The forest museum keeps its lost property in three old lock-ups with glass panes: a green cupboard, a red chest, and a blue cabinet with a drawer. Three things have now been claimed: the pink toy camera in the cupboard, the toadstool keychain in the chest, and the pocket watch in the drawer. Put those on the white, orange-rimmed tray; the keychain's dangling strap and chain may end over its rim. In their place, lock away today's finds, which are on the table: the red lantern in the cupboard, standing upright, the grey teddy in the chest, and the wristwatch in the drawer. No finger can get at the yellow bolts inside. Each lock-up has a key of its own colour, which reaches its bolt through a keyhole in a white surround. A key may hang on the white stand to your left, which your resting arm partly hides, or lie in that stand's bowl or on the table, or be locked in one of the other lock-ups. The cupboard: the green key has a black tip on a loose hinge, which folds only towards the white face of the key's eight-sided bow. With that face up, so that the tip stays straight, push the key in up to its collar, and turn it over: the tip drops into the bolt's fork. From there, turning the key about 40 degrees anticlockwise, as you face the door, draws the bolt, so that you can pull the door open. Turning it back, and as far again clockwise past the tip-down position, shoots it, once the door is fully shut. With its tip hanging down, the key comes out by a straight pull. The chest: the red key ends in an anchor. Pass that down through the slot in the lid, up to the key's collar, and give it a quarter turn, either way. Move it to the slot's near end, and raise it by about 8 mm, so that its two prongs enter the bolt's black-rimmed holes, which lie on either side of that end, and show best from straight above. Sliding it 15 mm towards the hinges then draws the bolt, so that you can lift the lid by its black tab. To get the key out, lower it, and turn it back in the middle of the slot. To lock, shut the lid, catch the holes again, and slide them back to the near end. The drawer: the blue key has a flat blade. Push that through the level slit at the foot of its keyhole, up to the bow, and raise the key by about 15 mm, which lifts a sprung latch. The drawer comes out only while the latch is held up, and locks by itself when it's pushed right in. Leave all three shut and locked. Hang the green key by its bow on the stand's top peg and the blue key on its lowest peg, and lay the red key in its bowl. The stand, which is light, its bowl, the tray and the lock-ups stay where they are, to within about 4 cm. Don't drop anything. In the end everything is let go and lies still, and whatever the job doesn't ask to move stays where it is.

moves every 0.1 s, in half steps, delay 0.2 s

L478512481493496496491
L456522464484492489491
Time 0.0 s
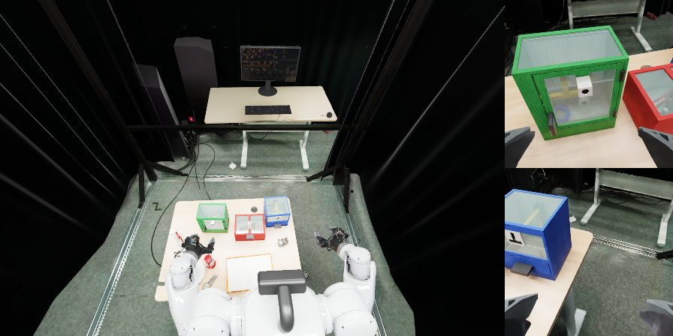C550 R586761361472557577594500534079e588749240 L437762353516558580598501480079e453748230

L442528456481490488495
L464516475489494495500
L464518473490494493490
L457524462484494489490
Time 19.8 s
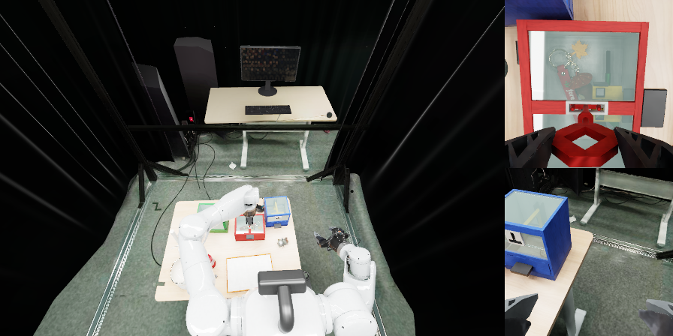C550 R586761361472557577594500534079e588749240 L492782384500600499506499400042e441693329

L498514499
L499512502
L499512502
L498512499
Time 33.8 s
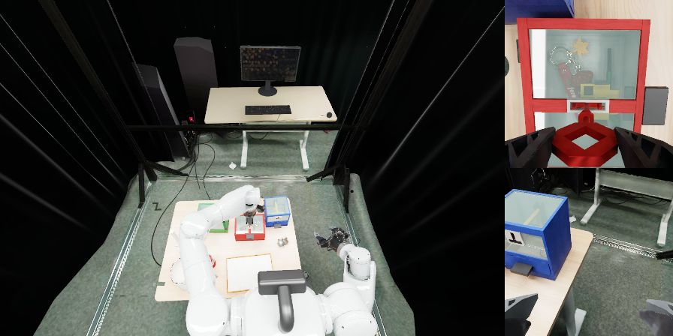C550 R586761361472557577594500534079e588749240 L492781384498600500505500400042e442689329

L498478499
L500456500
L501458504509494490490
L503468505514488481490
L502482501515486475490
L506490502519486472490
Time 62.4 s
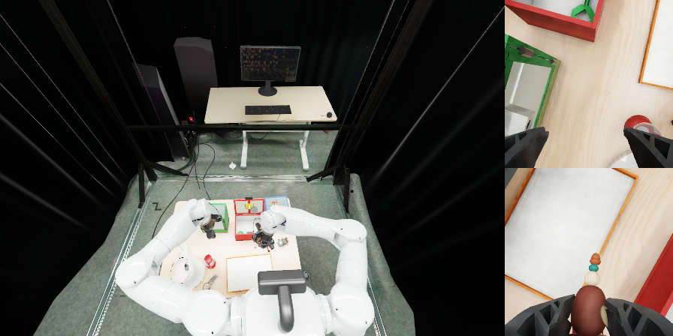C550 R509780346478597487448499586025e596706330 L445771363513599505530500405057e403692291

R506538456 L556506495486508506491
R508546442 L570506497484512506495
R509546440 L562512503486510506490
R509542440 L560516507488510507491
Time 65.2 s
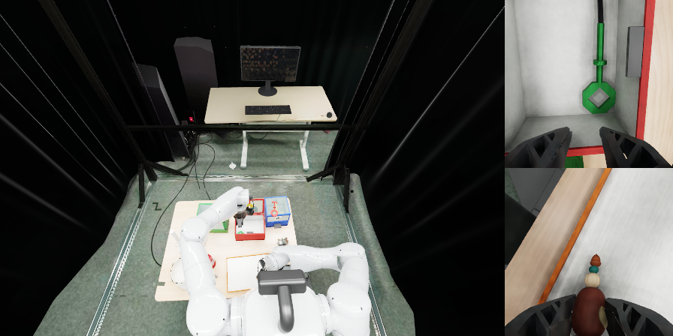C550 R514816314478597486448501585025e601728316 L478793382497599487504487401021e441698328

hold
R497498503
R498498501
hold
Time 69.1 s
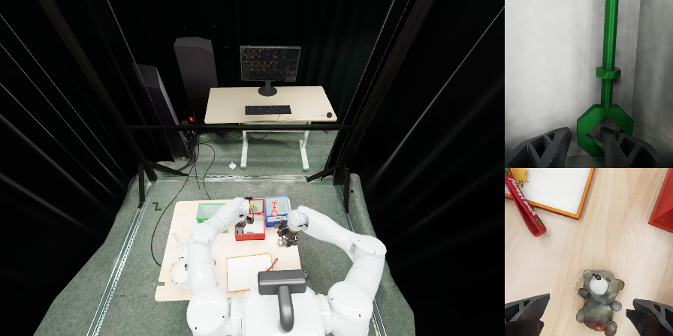C550 R541799362476597490462500593062e612714317 L477814379497599488505488401021e447709327

R507500510
R505500510501502498500
R505502510
R504502507
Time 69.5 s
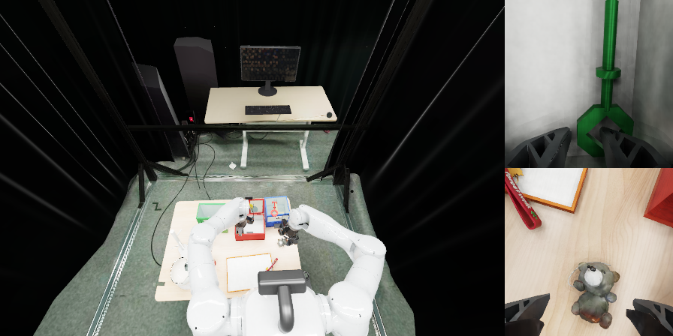C550 R543799364476597491463500593062e611713318 L477814379497599488505488401021e447709327

R503502503
hold
hold
hold
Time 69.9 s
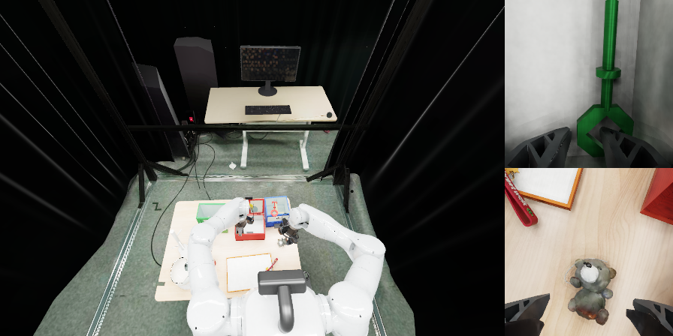C550 R543799365476597491464500593062e611714318 L477814379497599488505488401021e446709327

R498526499 L500500500501500498479
R492550500500502500500 L500500500501500498479
R493540494 L498500499500500500492
R493534494 L500500500500500500492
R492536498 L500500500498500499492
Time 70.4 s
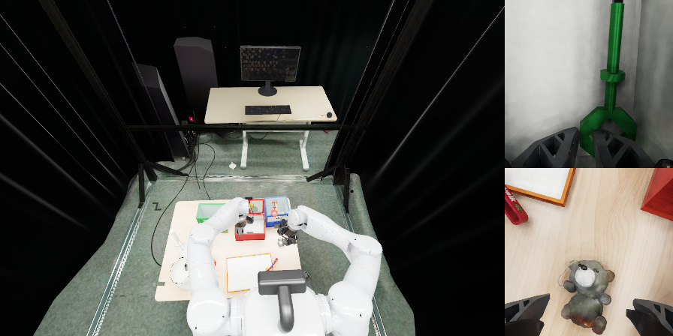C550 R542804365476597491464500593062e609716318 L477814380498599488505489401009e446709327

R493530494
R495524494
R494524498
R495524494
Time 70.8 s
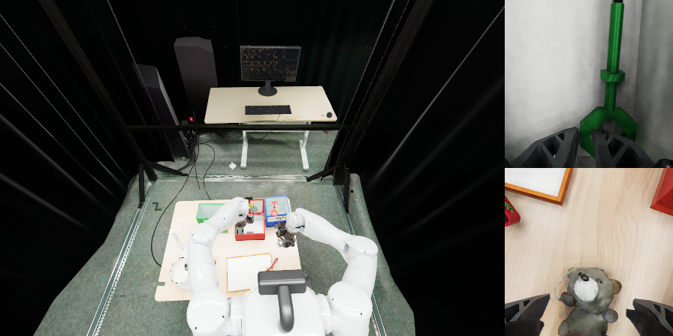C550 R540810365476597491465500593062e607718319 L477814380498599488505488401009e447709327

R497514495
R499512498
R498514499
R497514497
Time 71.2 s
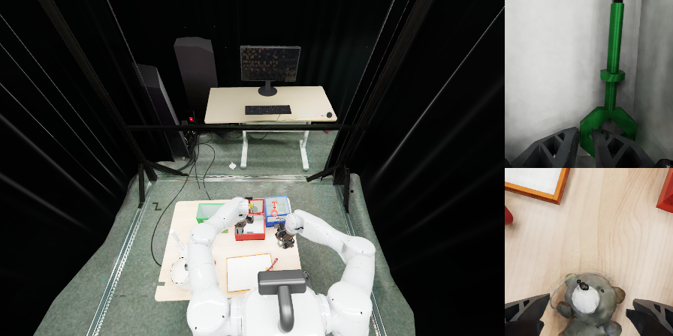C550 R540813364476597491465500593062e605720319 L477814380498599488505488401009e447709327

R497512497
R497512497
R499514498
R499512498
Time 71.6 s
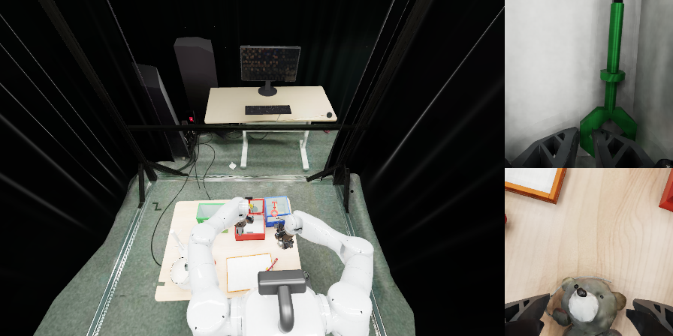C550 R539815364476597491465500593062e604721319 L477814380498599488505488401009e447709327

R501506498
hold
hold
hold
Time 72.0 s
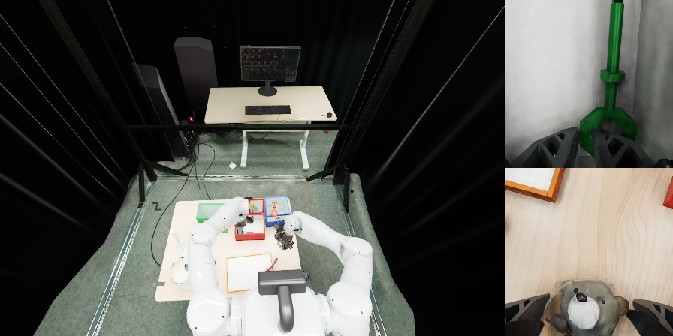C550 R539817364476597491465500593062e604721319 L477814380498599488505488401009e447709327

R501502498499500502460 L503486503
R501502498500500500460 L505474504
R502502501500500500460 L508452509
R502500501500500500460 L507438510
R502500501500502500460 L508428515
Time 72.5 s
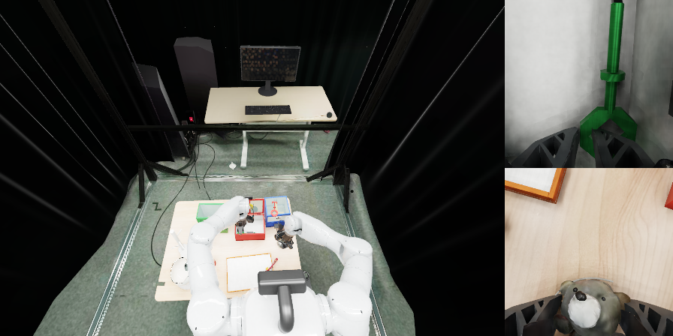C550 R539817364476597491464500593043e604722319 L478809380498599487505487401009e446706327

R500500500500502500460 L506426514
L505452512
L502452509
L499438502
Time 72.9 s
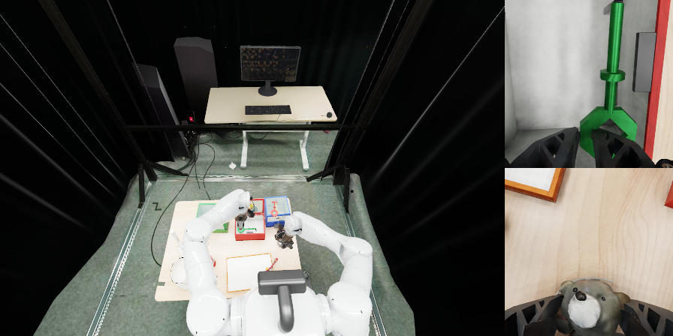C550 R539817364476597491464500593043e604722319 L479797382498599487505487401009e443700328

L500424508
L487436486
L475448464
L474462459
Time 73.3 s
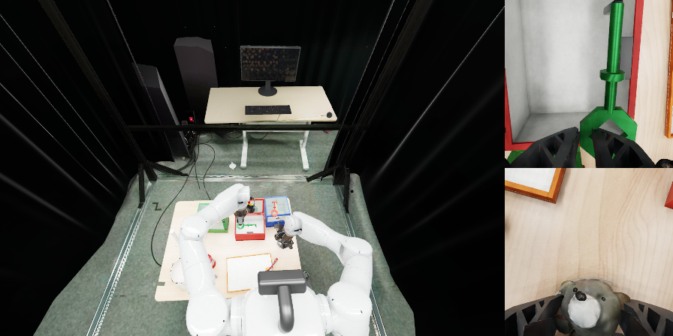C550 R539817364476597491465500594043e604722319 L479786382498599487505487401009e440693328

L473472457
L463480450502504499492
L455482445504504499492
L475488466
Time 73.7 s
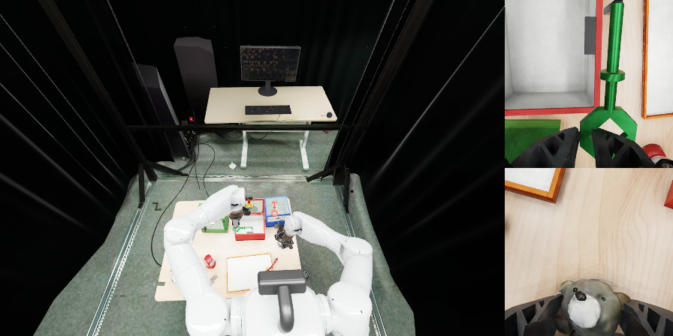C550 R539817364476597491465500594043e604722319 L472778373498599488505488401009e429688322

L469492472505506497492
L451494469508512494492
L441494466509510492492
L465494477506506495492
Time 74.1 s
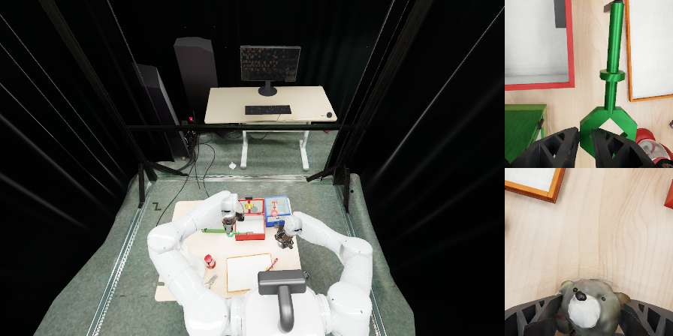C550 R539817364476597491465500594043e604722319 L465776365499600491501491400009e418686314

L470496483505506497492
L468496487506510495492
L467498486506506495492
L474498490506504495492
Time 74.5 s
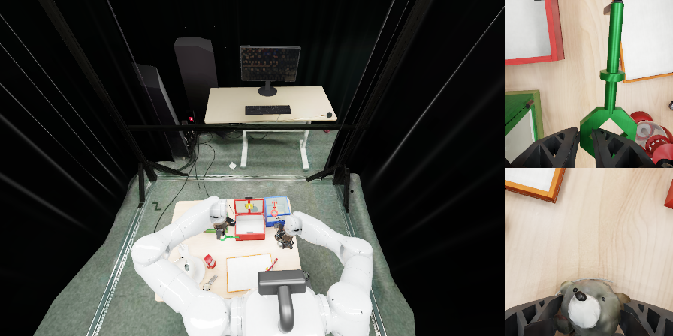C550 R539817364476597491465500594043e604722319 L455776360503600495493495400009e409685303

L479498492503504497492
L483498493502504499492
L489498495
L491498495502502499492
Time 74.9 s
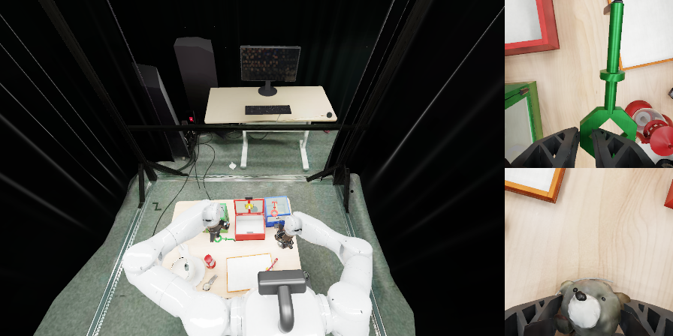C550 R539817364476597491465500594043e604722319 L451775359505600497491498400009e406685298

L490498497
L490498497502502499492
L490498497502504499492
L490498497
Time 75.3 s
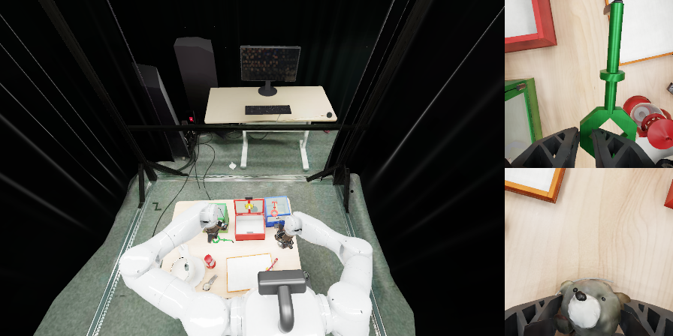C550 R539817364476597491465500594043e604722319 L448775357506600498489499401009e404685295

L496500499
hold
hold
hold
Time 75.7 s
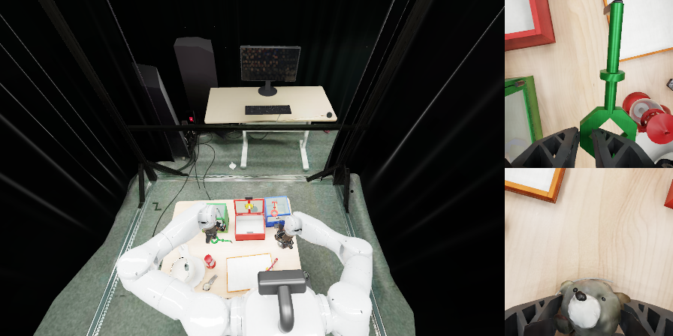C550 R539817364476597491465500594043e605720319 L447775357507600498488499401009e404685294

R508456502500498500490
R515414506
R485400508506484502490
R455410497510472503490
R431418486510466503490
R423422484510464503490
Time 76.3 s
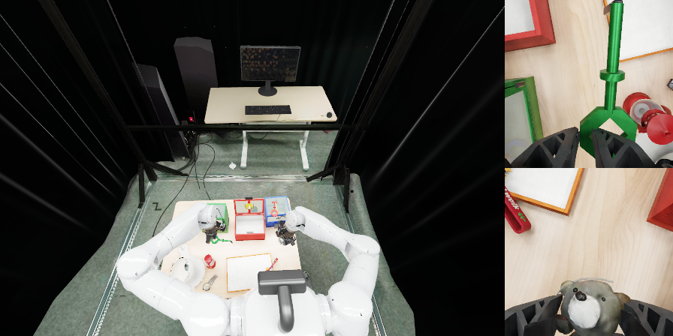C550 R538802363476597490458499591043e607716320 L447775357507600499488499401009e404685294

R419426485511462505490e469484527
R424432488512462503490e465484527
R429446502512462503490
R432458513512462501490
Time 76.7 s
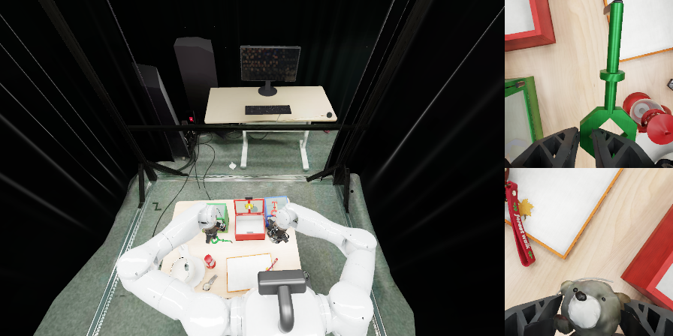C550 R523787360476597491437492577043e603711325 L447775357507600499488500401009e404685294

R442478527511466499490
R446492536513464498490
R456510550511468497490e435478529
R459520555511470497490e432480526
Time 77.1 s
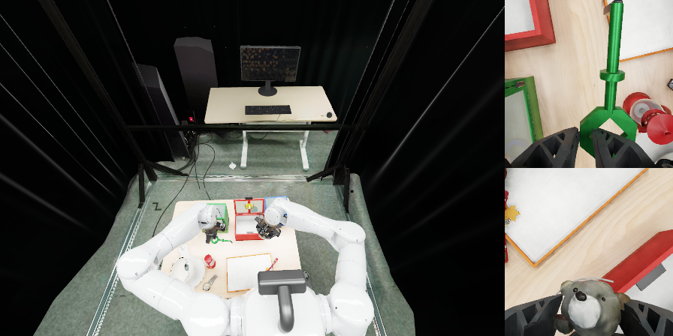C550 R509780365478597493417485553043e591708331 L447775357507600499488500401009e404685294

R477516543509480496490
R476518539507480496490
R472526552510474495490
R475522543507480496490
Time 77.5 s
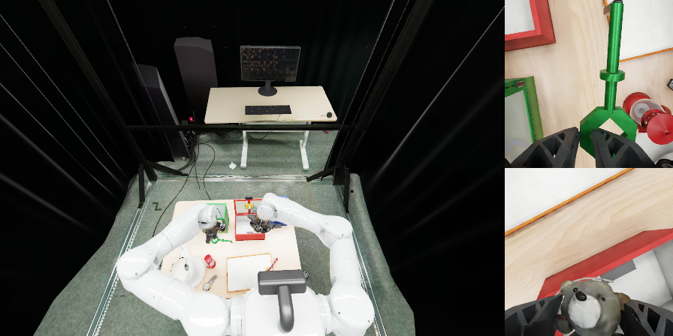C550 R503784373480598495409483538043e581706335 L447775357507600499488500401009e404685294

R478534533507486498490
R478550533507484498490
R482566513503490497490
R487566501
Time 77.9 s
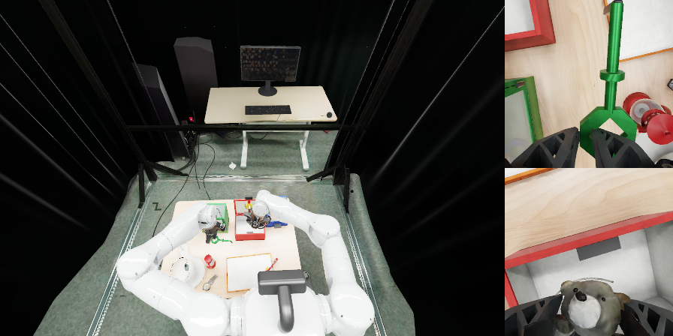C550 R497791382482598498404483521043e570708336 L447775357507600499488500401009e404685294

R493550494
R495540496
R494536498
R495532496
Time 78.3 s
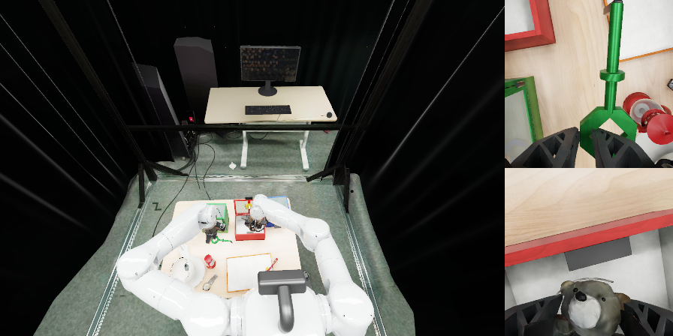C550 R495801383483598499404483520043e563711334 L447775357507600499488500401009e404685294

R497526497
R496522499
R498514499
R498510499
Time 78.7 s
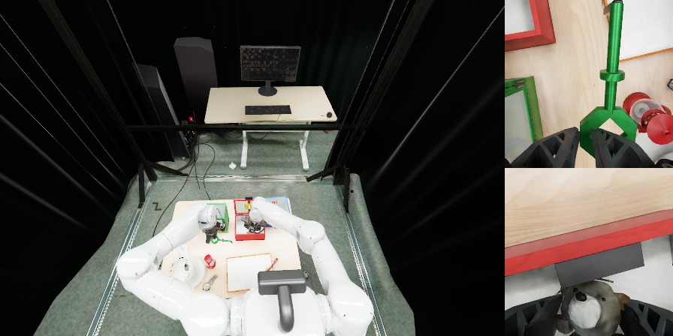C550 R494807383483598498404483521043e559714333 L447775357507600499488500401009e404685294

R498510499
R499512498
R499512498
R498512499
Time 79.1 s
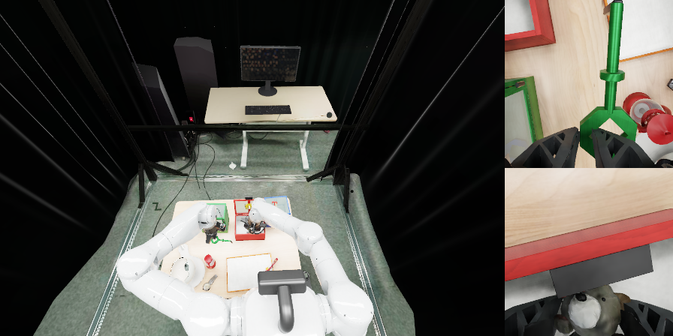C550 R494809383483599498404483521043e557715332 L447775357507600499488500401009e404685294

R496510499
R498506499
R500504500500500500514
R500502500500500500510
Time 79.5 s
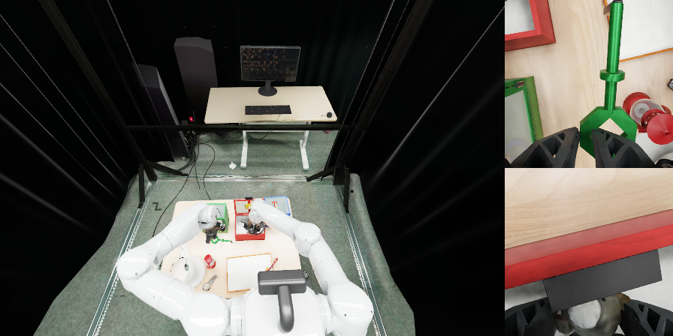C550 R494811382483599498404484521043e556716331 L447775357507600499488500401009e404685294

R501500498500500500507
hold
hold
hold
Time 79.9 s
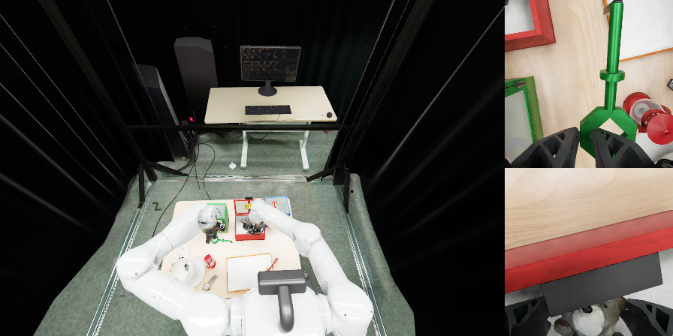C550 R493811382482598498404483521052e556716331 L447775357507600499488500401009e404685294

hold
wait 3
R506470502 L512502501502490492492
R510442503 L522504502504480485492
R508438507 L521504500504482487492
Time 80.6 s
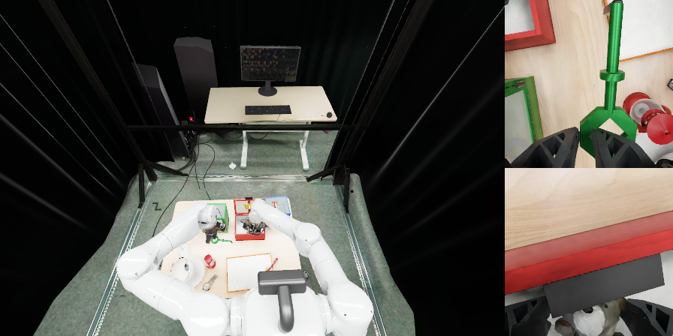C550 R494810382483599498404484521052e557715332 L448775357508600499489500401009e404685293

R507438504 L523504500504480487492
R510432503 L529504502505478483492
R509438505 L523504500504482487492
R511438499507492506500 L525506499504480485492
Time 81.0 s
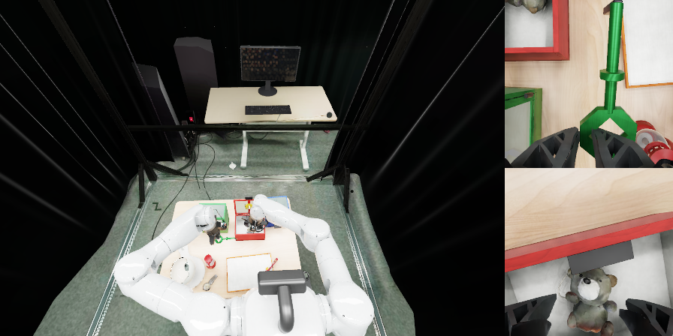C550 R496798382483599498404484521052e565710334 L453776358518598505505504400009e402687290

R515434490510486509500 L533506501506474481492
R514452496508490507500e552492499 L521506500501482488492
R513454489513486512492e567498490 L523504500502482486492
R514446473517480520492 L532504503506474481492
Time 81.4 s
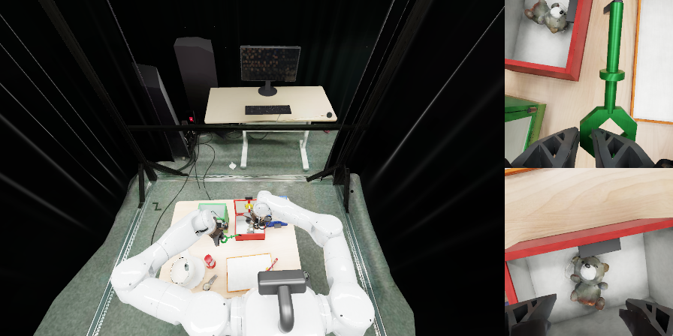C550 R499786381480598501403480515052e576705336 L458777358528595512522506403009e401689286

R516464482511486513500 L520506497503484488492
R515464484513486512495 L523506498503484488492
R515450477520478518500 L532504505506474481492
R517446476521476521494 L536508498504472478492
